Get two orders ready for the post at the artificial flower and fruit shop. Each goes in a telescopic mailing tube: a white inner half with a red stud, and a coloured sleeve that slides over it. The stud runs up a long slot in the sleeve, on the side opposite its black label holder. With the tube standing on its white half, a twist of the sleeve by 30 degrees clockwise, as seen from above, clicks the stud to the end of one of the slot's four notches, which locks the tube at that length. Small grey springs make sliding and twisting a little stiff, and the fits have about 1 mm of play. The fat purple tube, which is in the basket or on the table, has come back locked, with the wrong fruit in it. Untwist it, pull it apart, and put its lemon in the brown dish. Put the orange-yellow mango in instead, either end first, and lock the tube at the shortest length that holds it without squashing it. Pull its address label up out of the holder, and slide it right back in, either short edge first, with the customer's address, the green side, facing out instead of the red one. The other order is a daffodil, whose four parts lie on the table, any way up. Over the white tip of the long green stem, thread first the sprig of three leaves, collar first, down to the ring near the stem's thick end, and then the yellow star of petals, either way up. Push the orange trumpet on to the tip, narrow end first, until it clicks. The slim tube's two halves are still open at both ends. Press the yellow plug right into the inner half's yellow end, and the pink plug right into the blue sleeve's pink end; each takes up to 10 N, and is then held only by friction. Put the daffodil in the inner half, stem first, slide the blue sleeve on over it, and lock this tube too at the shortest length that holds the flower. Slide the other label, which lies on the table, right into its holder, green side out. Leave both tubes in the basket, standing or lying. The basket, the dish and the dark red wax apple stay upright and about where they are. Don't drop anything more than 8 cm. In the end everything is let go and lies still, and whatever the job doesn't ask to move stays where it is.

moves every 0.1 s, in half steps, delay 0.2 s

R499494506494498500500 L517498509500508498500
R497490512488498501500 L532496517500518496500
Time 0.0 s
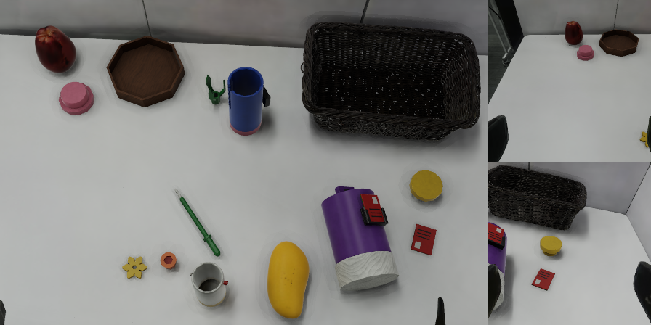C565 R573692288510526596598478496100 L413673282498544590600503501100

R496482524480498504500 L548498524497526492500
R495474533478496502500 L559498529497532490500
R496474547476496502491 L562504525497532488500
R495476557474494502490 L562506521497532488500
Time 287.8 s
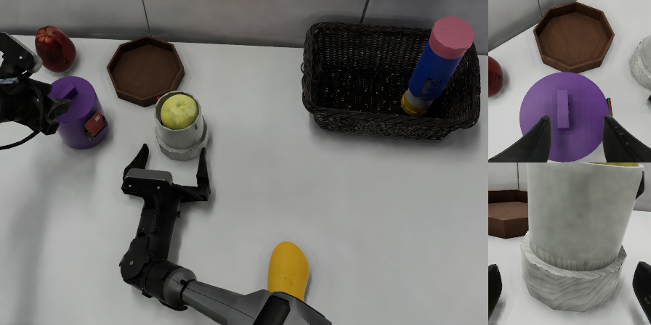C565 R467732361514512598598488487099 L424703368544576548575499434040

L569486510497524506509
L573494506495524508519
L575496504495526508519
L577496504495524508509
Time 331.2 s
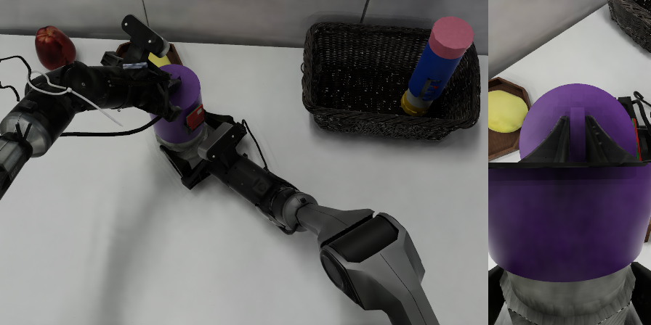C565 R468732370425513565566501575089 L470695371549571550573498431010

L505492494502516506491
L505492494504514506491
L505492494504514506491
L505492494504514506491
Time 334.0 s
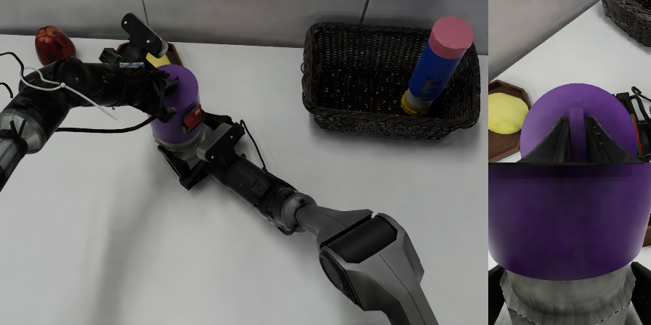C565 R467731369424512564565501576089 L469694370549573549569502428011

R504498504 L497498512497474490491
R504498506 L497498516497482486491
R504498506 L497498516497488486491
R504500506 L497498516497492486491
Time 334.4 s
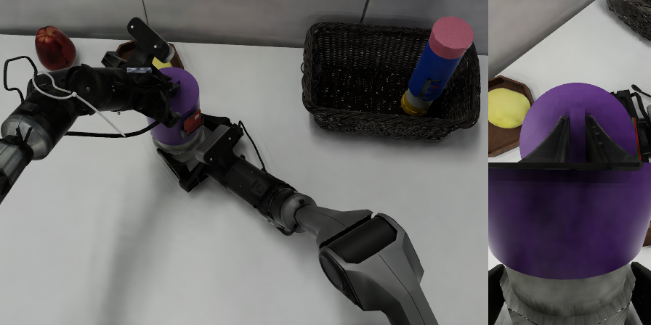C565 R467732369424513563564500577089 L470694368545574550570505429010

R504500504 L497498516495494486491
R504500504 L499498516495494486491
R504500504 L499498516495494488491
L499498516493494489491
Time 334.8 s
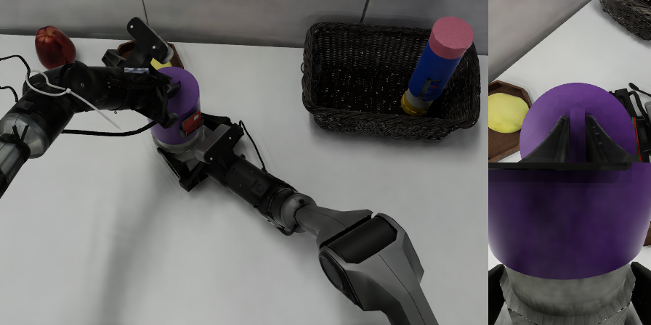C565 R467732369424513564564500577089 L470694368549573548565505425010

L499498516493490489491
L499498516493488489491
L497498516493484487491
L497498516493484487491
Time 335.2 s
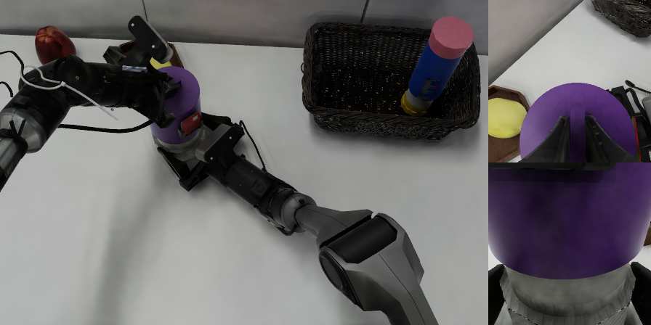C565 R467732369424513564565500576089 L470694368551573545562505422010

L499498516493482487491
L499498514493482489491
L497498512495484488491
L497498508495486490491
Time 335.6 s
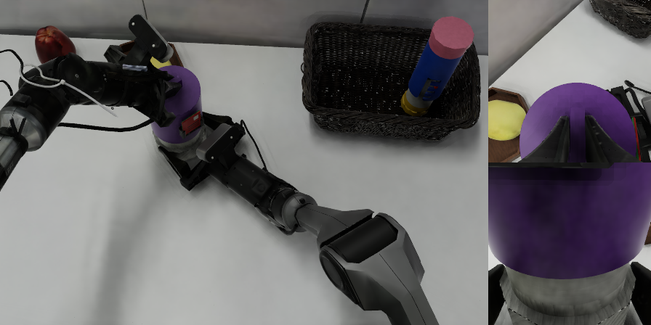C565 R468732369424513564565500576089 L470694369551573545562504422010

L499500508497488492491
R496498496 L499500506498492496491
R496498496
R494498497
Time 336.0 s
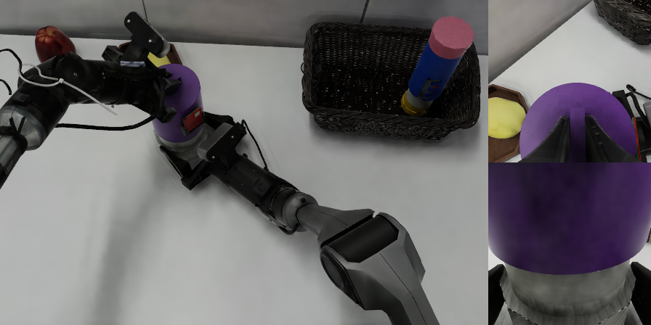C565 R468732370425513565565501576089 L470694370552572546566500425010

R496498496
R496498496
R498498498 L500502500500504500491
R498500498 L500502500500508500491
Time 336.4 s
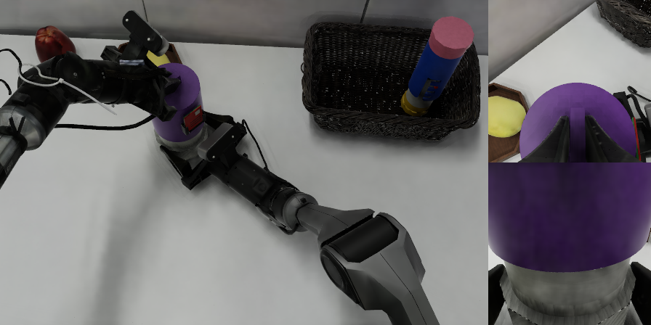C565 R468732370425513565565501576089 L470693370551572546567500426010

L502502500502514502491
L502502498500516502491
L502502498500520502491
L502502496500520502491
L502502496502526502491
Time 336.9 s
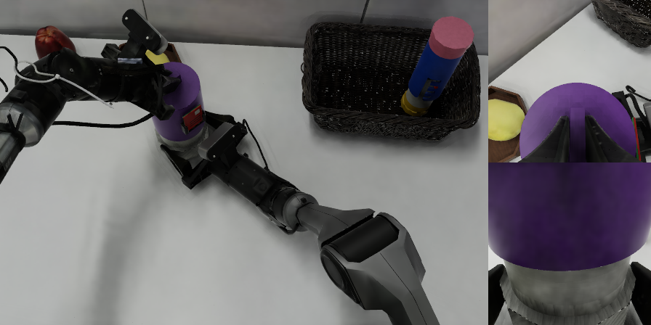C565 R469732370425513565566501575089 L470693370554572544564499423010

L503502494502530502491
L503502494502536504491
L503502494502536504491
L501502494502536502491
